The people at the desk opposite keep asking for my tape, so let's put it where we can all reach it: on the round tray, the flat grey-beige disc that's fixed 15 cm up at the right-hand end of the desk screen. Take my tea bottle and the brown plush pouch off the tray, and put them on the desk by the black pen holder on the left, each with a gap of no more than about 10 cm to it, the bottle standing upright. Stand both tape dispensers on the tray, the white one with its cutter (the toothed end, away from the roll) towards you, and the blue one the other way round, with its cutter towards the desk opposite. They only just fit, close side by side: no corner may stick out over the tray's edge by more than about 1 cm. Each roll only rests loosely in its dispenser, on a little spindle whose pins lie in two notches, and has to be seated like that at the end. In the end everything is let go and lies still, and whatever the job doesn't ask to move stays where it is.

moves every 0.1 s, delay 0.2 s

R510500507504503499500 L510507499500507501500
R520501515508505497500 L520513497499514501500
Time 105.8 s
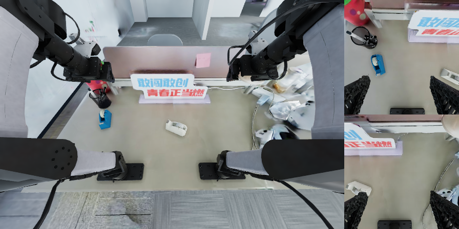C554 R562562338498587549600501503094 L425564334498588547600501503094

R531501523512508496500 L526517496500518502500
R537497529516509494500 L529511496502521502500
R537491531519509493500 L528505496505521501500
R538488532521509492500 L528504497505522500500
R539486533522509491500 L529507497504523500500
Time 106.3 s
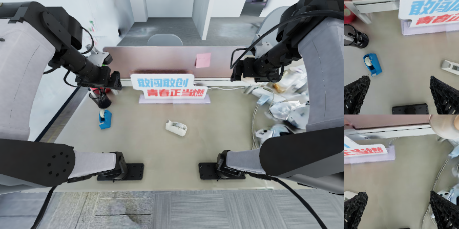C554 R572567345505584554600499492094 L432572333503591541599502487094

R538484531522509492500 L529507497504522500500
R539482532523510491500 L529507497504522499500
R540481533523510491500 L529506497504523499500
R538481532522511492500 L527505497504522499500
R541481533523512492500 L528506496504523499500
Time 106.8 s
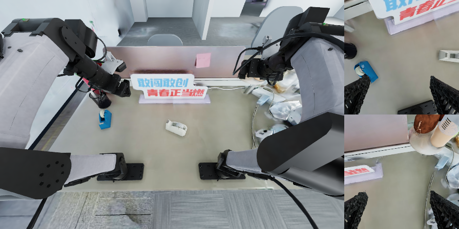C554 R584568354515573566598496482094 L440577332511592538594503466094

R543483534523512492500 L529507495504523499500
R543487533521512493500 L528506495504522498500
R544487533521513493500 L528505495504522498500
R545484533522513492500 L528505495503523498500
R543483531522513492500 L527505495503522498500
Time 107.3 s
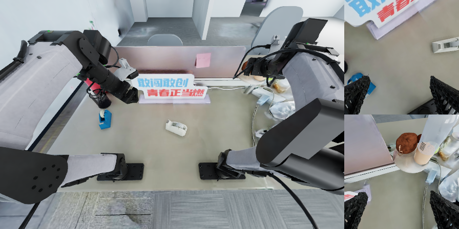C554 R596568365528558577595494469094 L448583331518592534583504444094

R545483531522513492500 L527508495502522498500
R545482531523513492500 L528510495501523498500
R545482529522513492500 L528511495500522498500
R541482525521512493500 L531514495499525498500
R537481521520511493500 L533518495498528499500
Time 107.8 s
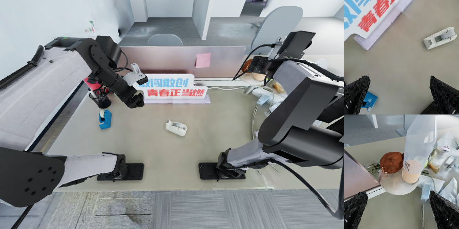C554 R612569378543539581589496455094 L457586330525592530565507424094

R530479516518510493500 L536521494498530499500
R526480513516509494500 L537521493498531499500
R518481507512506495500 L537520492499531499500
R513482504510505497500 L537520491499531498500
R510482501508504497500 L537521491498531498500
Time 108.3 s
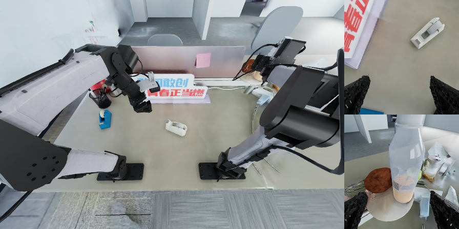C554 R621569384552527581585498447094 L468594329530594517537506407094

R509484501507503498500 L537522490497531499500
R508486501506503498500 L538522490497531499500
R508487501506503498500 L538520490497531498500
R507488501505502498500 L528511493499523497500
R505491501504501499500 L526507494499520496500
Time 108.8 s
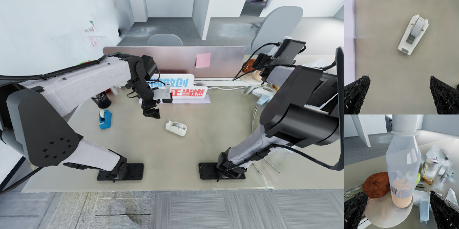C554 R622567384553523581584499446094 L479603328531595504504503400094

R502493501 L525504495500519496500
R500494501 L527505495499519496500
R500496501 L524505494498516497500
R500497501 L520503495498513497500
L518501495498511497500
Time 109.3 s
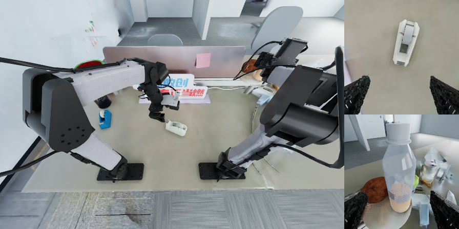C554 R623565385555520581583500444094 L488609327529596496480502402094

L517501495498510497500
L516501494497510497500
L515501494497509497500
L515500494497509497500
L514500494497508497500
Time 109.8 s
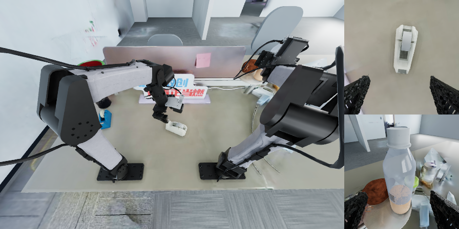C554 R623564385555519581583500444094 L491611327528596494471502404094

L512499494497507497500
L510498494497505497500
L509497494497504497500
L508496494497504497500
L508496494497504497500
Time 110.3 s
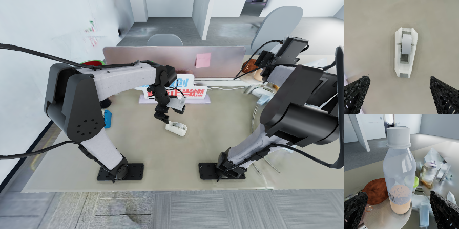C554 R623564385555519581583500444094 L493612327528596492466502406094

L508496494497503497500
L506497494497503497500
L503499494497502498500
L500500495497501500500
L499500496
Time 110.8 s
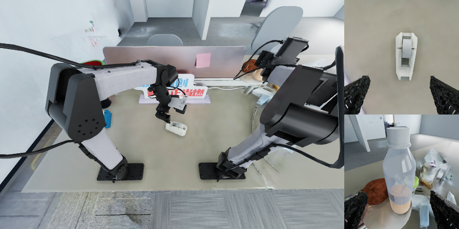C554 R623564385555519581583500444094 L496612327530595491464503407094

L498500497
L497501496
L497501497
L498501498
L498501499
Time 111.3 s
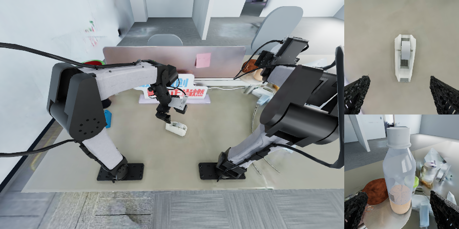C554 R623564385555519581583500444094 L496611326531595489463501407094

hold
hold
hold
R507503509 L503511496
R514505518 L506522492500501500500
R519508526 L509534490
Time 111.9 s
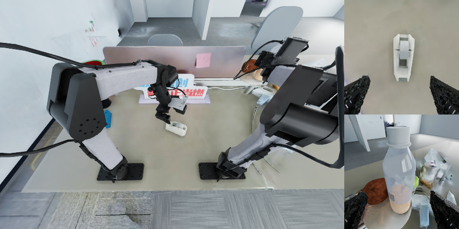C554 R624565385555519581583500444094 L496611325530595489463501407094

R521509527 L512539493
R516506522 L515538500503498498500
R511502517 L517536504504497497500
R507500512 L515529506505497497500
R506500511 L512522507505497497500
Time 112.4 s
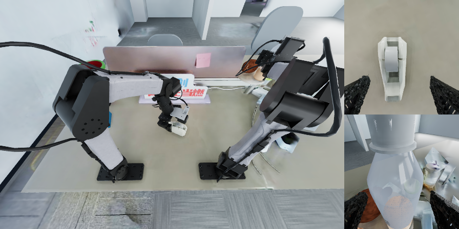C554 R631568395556520581582500443094 L498623319527595484459496409094

R503502507 L509515508504497497500
R501504504 L507512508504497498500
R499504501 L505510506503497498500
R499503501 L503508504503497499500
R499503501 L502507504502498499500
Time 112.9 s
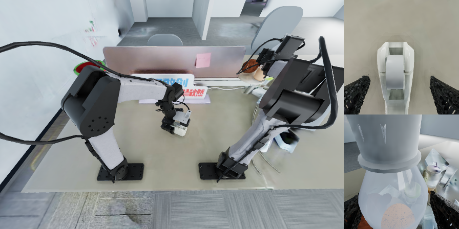C554 R633567398556519581582500443094 L501629320529595486460499408094

R499503501 L502506504502498499500
R498503501499499500460 L502505504502498499460
R499503501499499500460 L502505504502498499460
R499503501499499500460 L501504503502498500460
R499503501499500500460 L500503502501498500460
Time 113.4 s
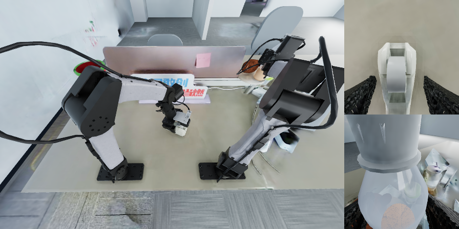C554 R633567398555519581583501444061 L502630320530594487461500408055

R499503501499500500460 L500502502501499500460
R500502501499500500460 L499502500500499501460
R499502501 L498502500500499501460
R500502501 L498502500500499501460
R499502500 L499487500
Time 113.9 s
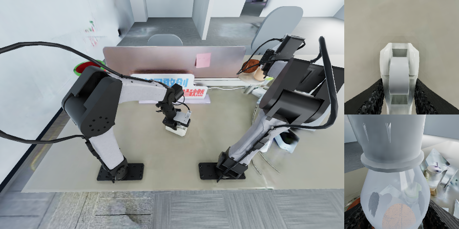C554 R633567398555519581583501444060 L502631321531594488461501408042

R499502500 L500472500
R499502500 L501460502501498501490
R499493500 L512459507501490500490
R499485499 L523464513502482499490
R498476496 L529472515501476498490
R496468494 L532478517501473498490
R487466482503500498490 L530484519501473498490
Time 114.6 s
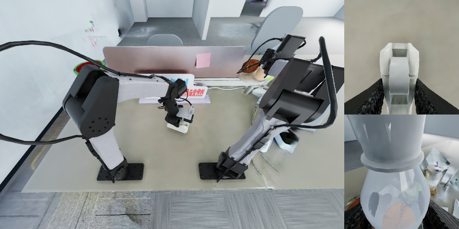C554 R633567398555522581583500444060 L505624323530595491470500405042

R479465471505500497490 L529486521502474498490
R473463461505500497490 L529484523504476497490
R469462455506500497490 L531481526505477496490
R468461456507500496490 L532480526506478495490
R467459457509500495490 L532480526506479494490
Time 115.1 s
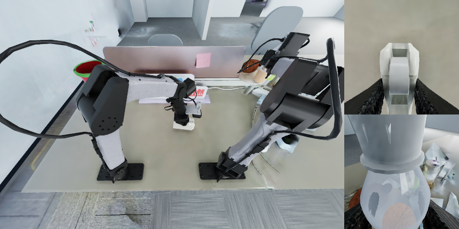C554 R629567391554528579583499444060 L513625325527596495499496400042

R464458460510498494490 L532480525506479494490
R461457462511495494490 L532480526506479494490
R460456464511494494490 L532479526507479494490
R458455468512491494490 L533478527507478494490
R454455471513488494490 L533478527508478495490
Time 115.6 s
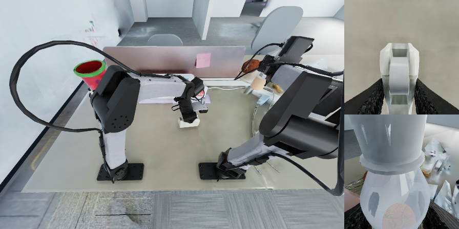C554 R618567376552532579584499445060 L521625330526597502523496403042

R452458473513486494490 L533478527508478495490
R458462478512487494490 L533478527507476495490
R464464483512488494490 L535478528506473495490
R476466490511491494490 L533478528506473496490
R484468494511494494490 L529479525506474497490
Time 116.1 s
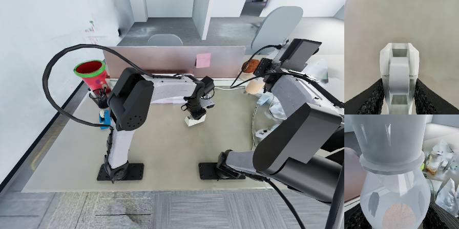C554 R604563365541530586590501457060 L533625337524596512550498413042

R488468496511496494490 L522480521505477498490
R490467495511498494490 L518480519505479499490
R491467495512498494490 L512479517505484499490
R491467495512498494490 L506480514505489498490
R493467496512499494490 L501481511505494498490
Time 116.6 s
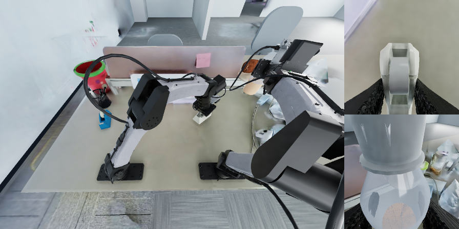C554 R601564364538531587592501460060 L543625342521596519570499428042

R496469499511499495490 L501483510506496498490
R499476501509499496490 L502485511506497498490
R502485502506500497490 L502488511506498498490
R502491502504500499490 L503491510506498498490
R502495501 L503492510506499498490
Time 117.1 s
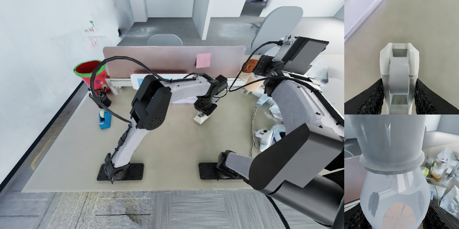C554 R599557363537522590593500462060 L542625342519596519573499431042

R502498500 L503494511506499497490
L505494512507499497490
R502501500 L507492513507499496490
L509487514508499495490
L509486514508499495490
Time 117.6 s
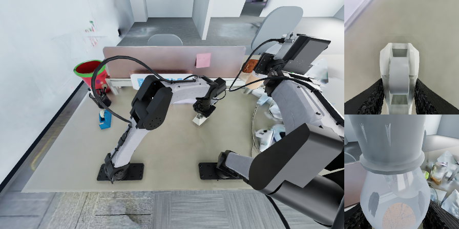C554 R599555364537519591593500463060 L541628341517597517573499432042

L508486514508499496490
L508485514507499496490
L508484514507499496490
L508485512507499496490
L507485510506499496490
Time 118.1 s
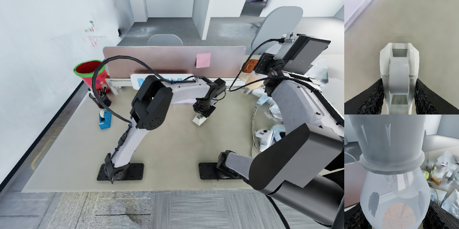C554 R599555364537519591593500463060 L541629342518597519573500432042

L506486508504500496490
L505487505503500497490
L504488503502500497490
L503490502
L501493501
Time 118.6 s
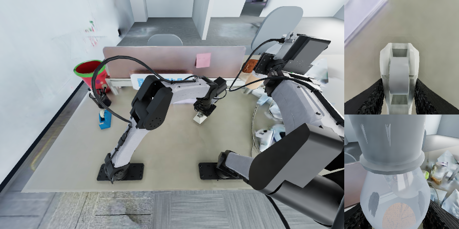C554 R599555364537519591593501462060 L542627344519595523574502432042

L500493500
L500494500
L500494500
L500494500
L500494500
L500494500
L500494500
L500495500
L500498500
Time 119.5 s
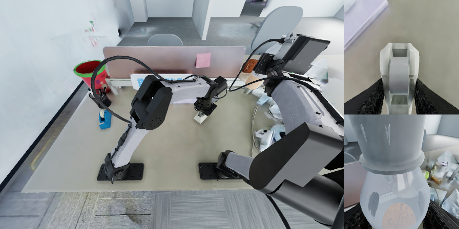C554 R599555364537519591593501462060 L543626345520595524574502432042

hold
L499503500
L500503499
L499503499
L500509499
L499516500
L499520499
L497524498
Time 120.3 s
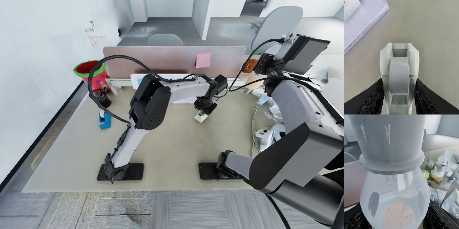C554 R599555364537520591593501462060 L544625345522594525574501432042

L498522498
L499520499
L499517499499500501540
L499516498499500502540
L497516497498500502540
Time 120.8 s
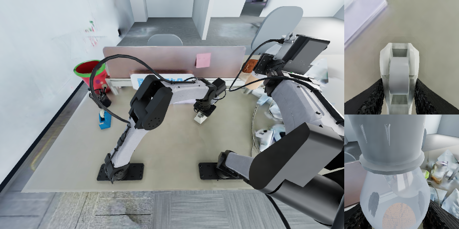C554 R599556364537520591593501462060 L544629345523594526574501432047

L493518495497500504514
L491519494496500505509
L490520493496500506500
L490520493496500506500
L491519493496500506500
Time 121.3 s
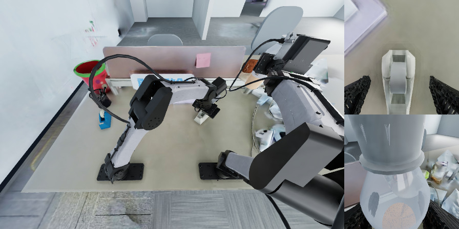C554 R599555364537520591593501462060 L545627346525593528574500432092

L492516495497500505500
L489500492497500505500
L485486488497500504500
L484473486498500503500
L475464486500498501500
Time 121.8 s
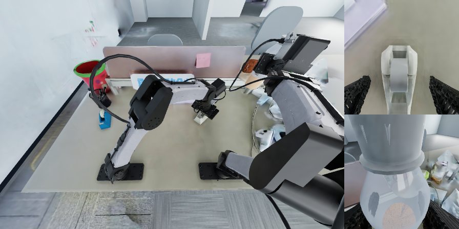C554 R599555364537520591593501462060 L544629345523594526574501432092

L468458487501496499500
L464461488502494499500
R485503498500497500490 L461471492503492498500
R471505496500494499490 L457482495504490499500
R460508493500492500490 L454487499504489498500
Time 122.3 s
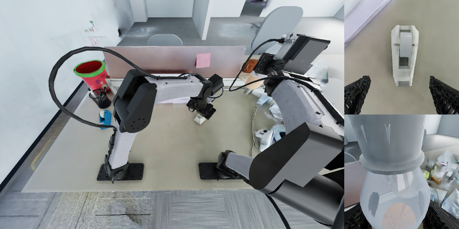C554 R599555364537520591593501463060 L533618338521594525575501434092

R453512489499491500490 L458485505507488496500
R454516487499491500490 L461481507508488494500
R456519487498492500490 L463480507509489493500
R457522487497492500490 L463481507509489493500
R458522487497493500490 L463482506509489494500
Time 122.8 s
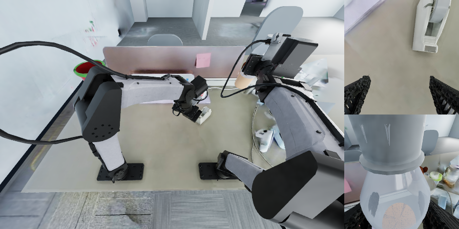C554 R581555362522517596598501478060 L512617333516595528582503443092

R460521487498494500490 L462483506508488494500
R462521487498494500490 L462484506508488494500
R463521487497494500490 L461484505508488495500
R464521488497495500490 L461485505508489495500
R463521488498495500490 L460486504508489495500
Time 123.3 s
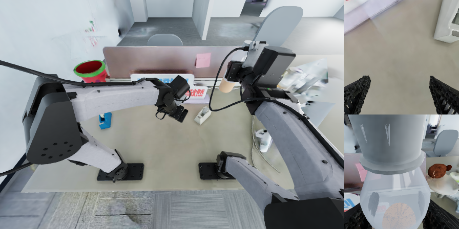C554 R563558360507517598600500493060 L496614330516593535588503453092

R464523488498495501490 L459487504508489496500
R466523489498496500490 L459487504508489496500
R467519490499497500490 L459488504508490497500
R466517491500497500490 L458490504508490498500
R467515492500497500490 L457491503507491499500
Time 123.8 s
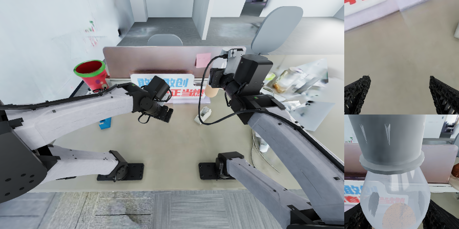C554 R543563356492520598600500509060 L479611328514590542594501466092

R468513493501498501490 L457493502507491499500
R468512495502498501490 L456494501506491500500
R467515498502498501490 L457496500505492500500
R467518499501498500490 L458497500505493500500
R467517500501498500490 L459499498504493500500
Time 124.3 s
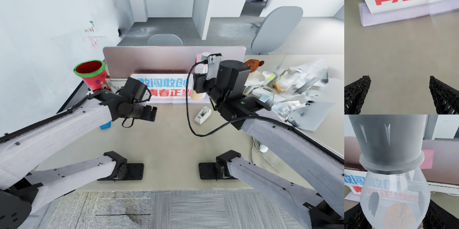C554 R523566353477520595597500523060 L458609328506585552599502486092

R467514500501498501490 L460499498504494500500
R466513500502498501490 L461499499504494500500
R466512500502498501490 L462499500505494499500
R465509501503498502490 L463499502505495499500
R465506502503498502490 L463498504507495499500
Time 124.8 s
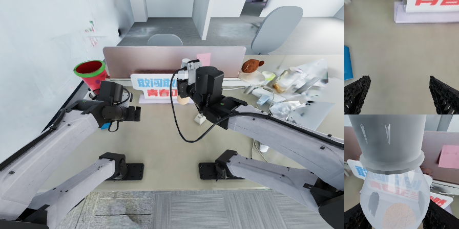C554 R505573351467523591594499535060 L438610326495583555600503504092

R464502503504498503490 L463497508508495500500
R463497503504498504490 L464495510509495500500
R462492504505498505490 L463493512510495501500
R462491505506498505490 L462493514511495501500
R462493505505497505490 L461496514510496501500
